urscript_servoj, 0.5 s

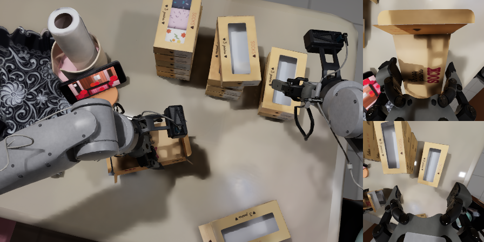R joints -4 -39 5 -96 2 32 48, 542 -187 190, 49 24 -84, 22 -96 -15, 120. L joints 49 -45 -35 -112 37 -13 -68, 352 105 89, 15 -37 -92, -91 -41 2, 107. Camera 227 14 884, 24 5 -97, 22 -98 0
servoj([-0.0770, -0.6824, 0.0870, -1.6706, 0.0426, 0.5540, 0.8400]) # right
rq_move(2) # right
servoj([0.8567, -0.7905, -0.6149, -1.9545, 0.6459, -0.2310, -1.1946]) # left
rq_move(29) # left

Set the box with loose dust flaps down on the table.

servoj([-0.2326, -0.4123, 0.1536, -1.9445, 0.0974, 0.2555, 0.5277]) # right
rq_move(0) # right
servoj([0.9549, -0.6298, -0.7457, -2.0582, 0.5336, -0.3690, -0.9062]) # left
rq_move(39) # left
